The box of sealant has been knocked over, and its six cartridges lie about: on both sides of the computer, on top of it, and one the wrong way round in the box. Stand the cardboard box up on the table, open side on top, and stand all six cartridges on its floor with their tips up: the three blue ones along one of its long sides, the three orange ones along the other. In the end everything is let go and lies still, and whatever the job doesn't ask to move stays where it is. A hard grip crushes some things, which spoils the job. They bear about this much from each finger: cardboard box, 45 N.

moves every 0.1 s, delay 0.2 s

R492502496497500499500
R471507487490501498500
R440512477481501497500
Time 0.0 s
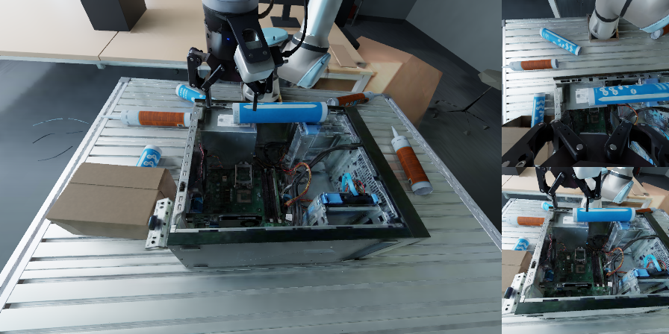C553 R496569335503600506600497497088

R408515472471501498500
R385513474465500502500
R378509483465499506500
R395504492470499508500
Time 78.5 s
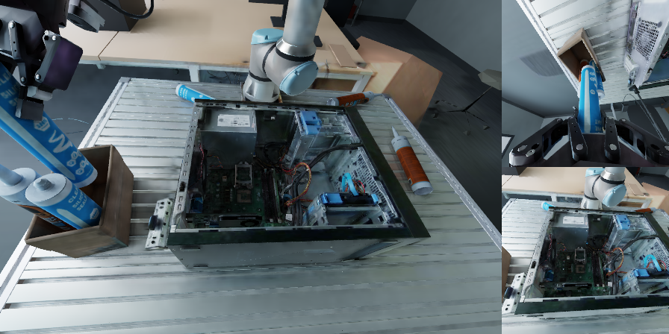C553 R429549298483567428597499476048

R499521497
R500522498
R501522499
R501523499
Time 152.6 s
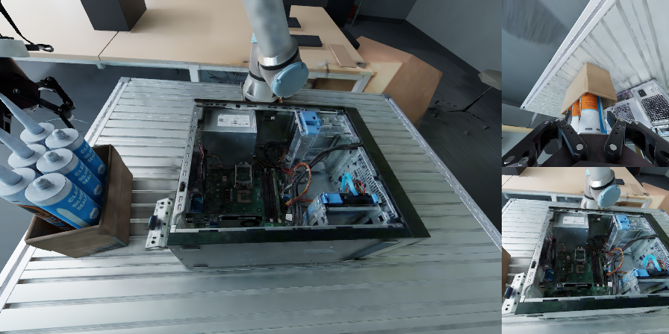C553 R413579313554567449569500573077

R486481513
R486482513
R490486510
R493490507
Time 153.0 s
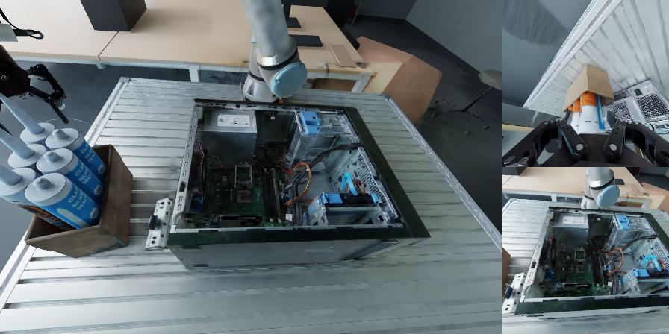C553 R410575316554567449569500573077

R496494504
R498496503
R499498502
R499498501
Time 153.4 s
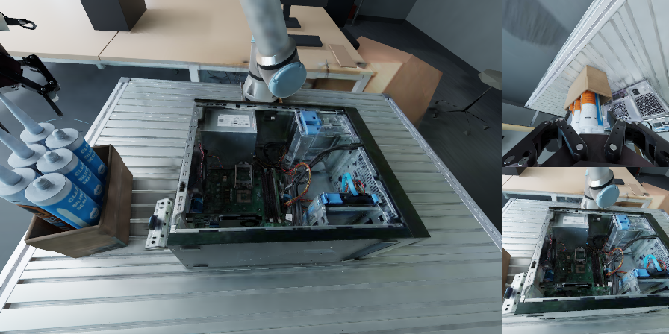C553 R409573318554567449569500573077

hold
hold
hold
hold
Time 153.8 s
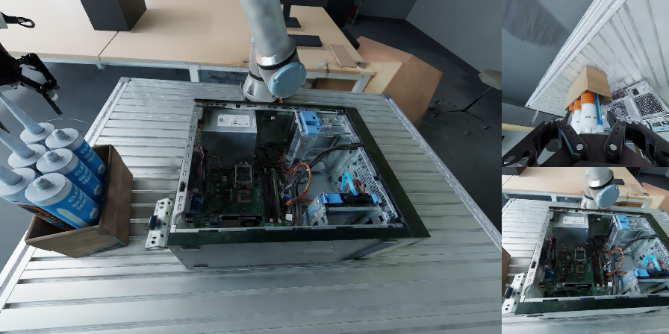C553 R408573318554567449569500573077

hold
hold
hold
hold
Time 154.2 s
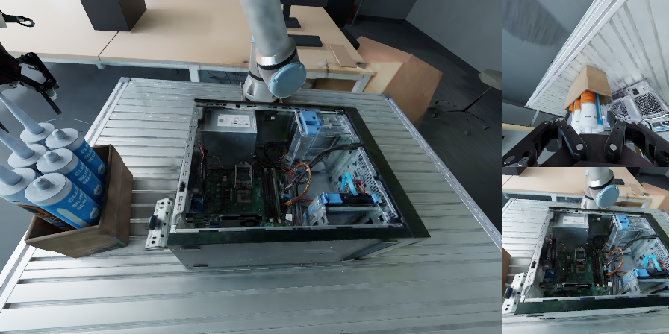C553 R408573318554567449569500573077

hold
hold
hold
hold
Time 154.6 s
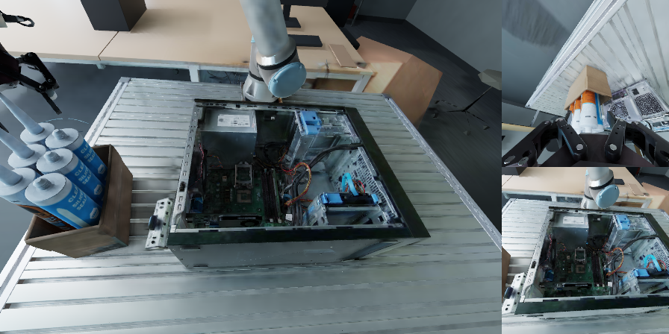C553 R408573318554567449569500573077

hold
hold
hold
hold
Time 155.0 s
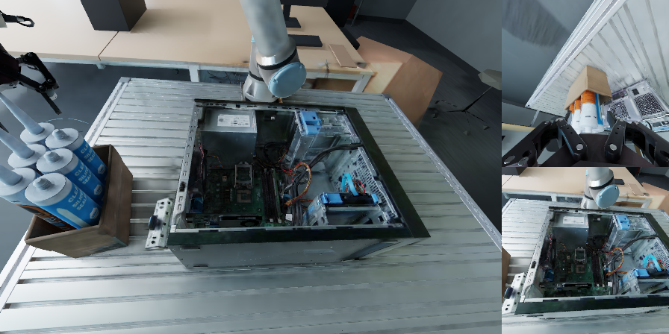C553 R408573318554567449569500573077

done
